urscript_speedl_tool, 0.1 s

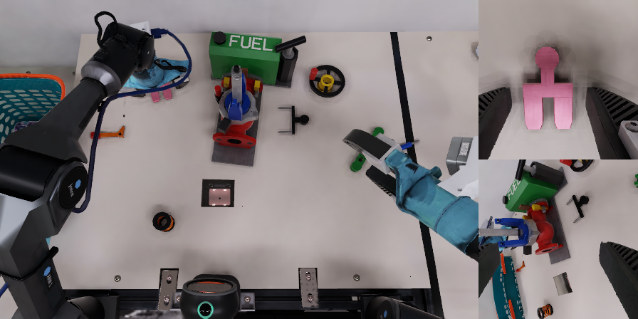R 195 509 153, -44 58 68, 56 77 -29, 93. L -189 693 379, -5 97 24, 97 -1 22, 72. Camera 709, -1 96 28, 100 1 0

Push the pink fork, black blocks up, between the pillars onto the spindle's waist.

speedl(in_tool([0.000, 0.000, 0.000, 0.00, 0.00, 0.00]), a=5) # right
rq_move(1) # right
speedl(in_tool([0.000, 0.000, 0.000, -0.02, -0.02, 0.00]), a=5) # left
rq_move(67) # left
